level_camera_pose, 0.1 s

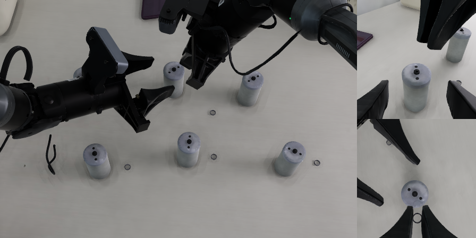R 37 591 419, -41 90 15, 32 -1 95, 11. L -18 625 402, 81 34 48, 51 -1 -86, 61. Camera 701, 3 89 46, 100 -3 0
R509648355459590515532499595011 L495656350581534548551499414061

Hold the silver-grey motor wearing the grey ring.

R505650356460590514531499595010 L501663354581534548552500414062
